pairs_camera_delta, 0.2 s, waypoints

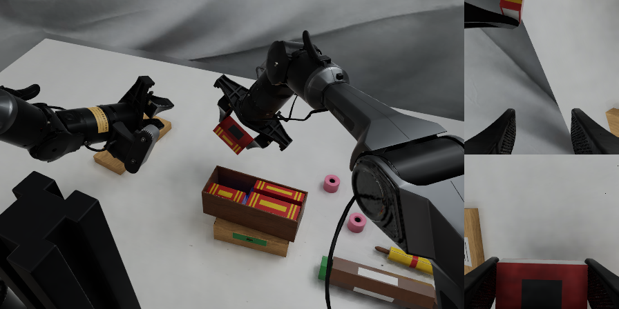R 13 -47 735, -33 36 87, 72 70 -2, 64. L -129 -73 717, 60 -20 78, -46 71 53, 42. Camera 616, 0 -70 -72

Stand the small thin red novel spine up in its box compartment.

R: position x=+3 y=-2 z=-2 rotation rx=+0.4 ry=+0.2 rz=+0.4 grip=-11 | L: position x=+59 y=+28 z=-20 rotation rx=+2.2 ry=+7.0 rz=+10.5 grip=-1
